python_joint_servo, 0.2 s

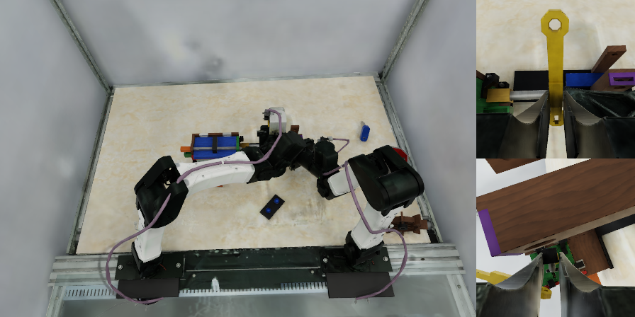R joints 20 98 23 57 -15 97, 357 -101 103, 79 54 -28, -35 2 -94, 17. L joints -62 112 86 -15 -54 -35, 343 -72 165, 92 -3 -39, -3 -100 0, 13. Camera -194 7 963, 51 2 -86, -2 -100 -4
right.servo_j([0.342, 1.719, 0.410, 1.001, -0.256, 1.686])
right.gripper.move(0.017)
left.servo_j([-1.090, 1.956, 1.503, -0.261, -0.934, -0.609])
left.gripper.move(0.013)

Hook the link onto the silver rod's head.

right.gripper.move(0.000)
left.servo_j([-1.078, 1.967, 1.497, -0.238, -0.930, -0.604])
left.gripper.move(0.000)
